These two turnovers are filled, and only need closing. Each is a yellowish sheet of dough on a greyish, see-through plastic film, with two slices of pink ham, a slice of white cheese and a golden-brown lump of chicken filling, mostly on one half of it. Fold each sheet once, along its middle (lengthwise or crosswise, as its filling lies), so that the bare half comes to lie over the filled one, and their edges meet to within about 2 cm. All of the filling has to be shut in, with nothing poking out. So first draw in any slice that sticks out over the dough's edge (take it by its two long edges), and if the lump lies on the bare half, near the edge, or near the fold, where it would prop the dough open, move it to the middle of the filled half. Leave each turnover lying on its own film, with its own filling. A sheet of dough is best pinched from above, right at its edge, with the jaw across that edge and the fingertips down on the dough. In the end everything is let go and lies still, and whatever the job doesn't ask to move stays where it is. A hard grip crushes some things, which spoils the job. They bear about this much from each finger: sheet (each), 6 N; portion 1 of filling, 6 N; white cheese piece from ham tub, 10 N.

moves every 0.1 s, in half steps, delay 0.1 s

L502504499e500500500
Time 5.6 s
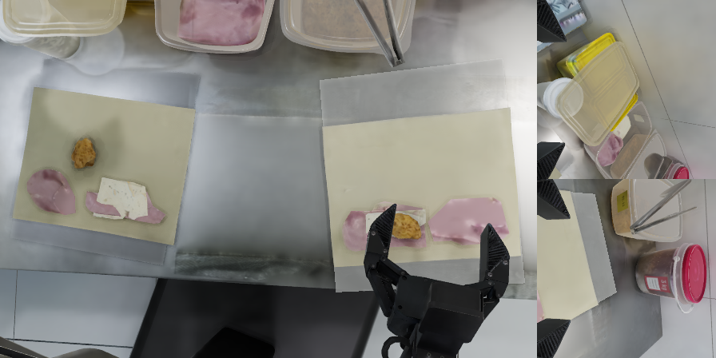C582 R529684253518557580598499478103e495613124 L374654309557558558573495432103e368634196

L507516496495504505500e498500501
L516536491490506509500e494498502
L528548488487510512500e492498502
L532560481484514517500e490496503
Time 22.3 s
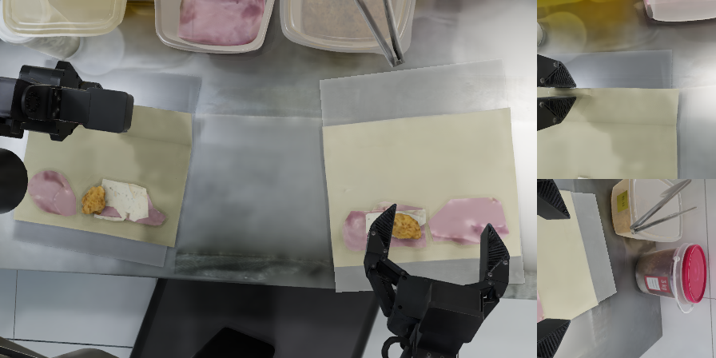C582 R529684253518557580598499478103e495613124 L409708290503599515484516403010e360636211

hold
hold
hold
L495482474494500502500
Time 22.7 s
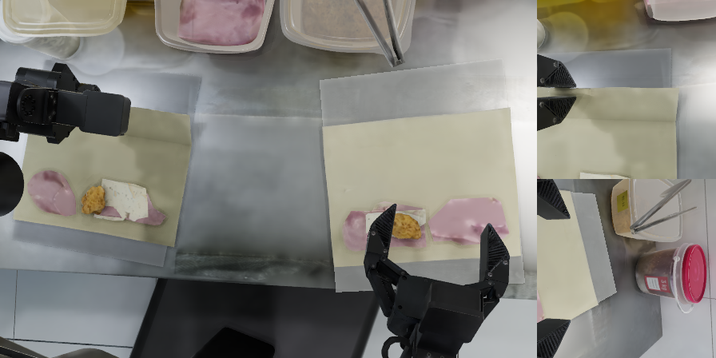C582 R529684253518557580598499478103e495613124 L409707290503599516484516403010e359635210

L492464446488500503500
L492458438486500502500
L491458436486500502500
L490464447488500501500
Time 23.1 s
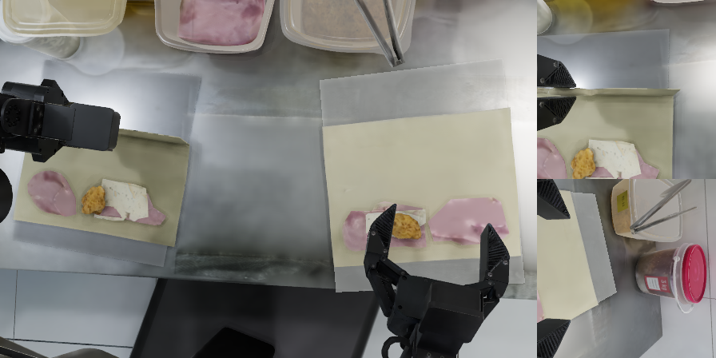C582 R529684253518557580598499478103e495613124 L407700280501600507484507402010e357633208

L494472454486500502500
L495486464492500502500e478486504
L497498472e475480498
L496504468
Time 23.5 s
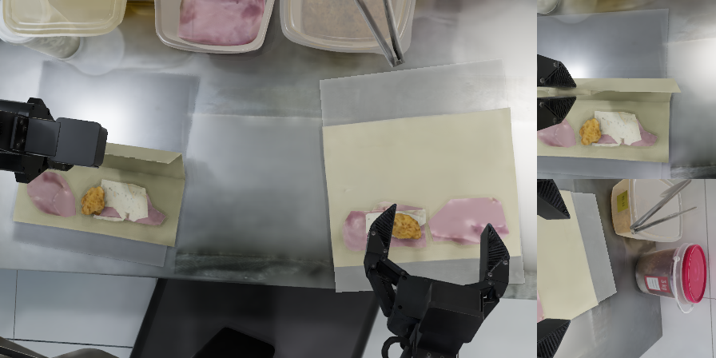C582 R529684253518557580598499478103e495613124 L406695271500600501485501401010e354630206

L495504466
L496502468
L498502478
L499506480
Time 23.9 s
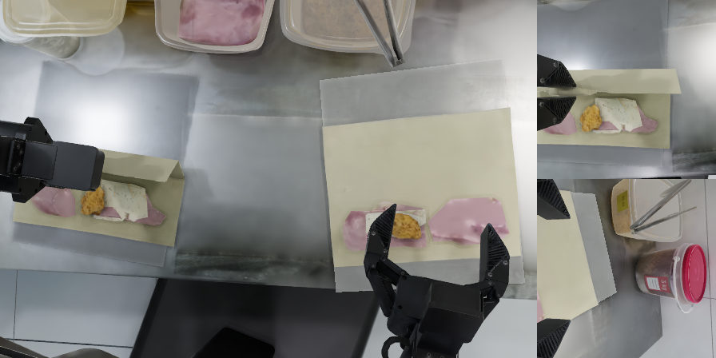C582 R529684253518557580598499478103e495613124 L405696266500600500484500401010e351626202

L498512476e486484493
L496514470e483480492
L496514468
L498514469
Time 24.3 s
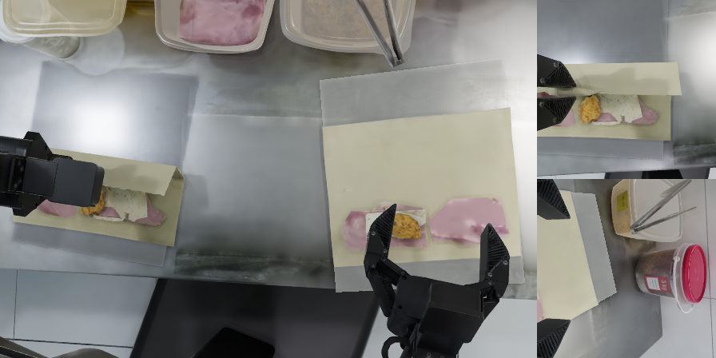C582 R529684253518557580598499478103e495613124 L404698262500600501484501401010e349623200

L500510475
L498514478
L498518478
L499522471
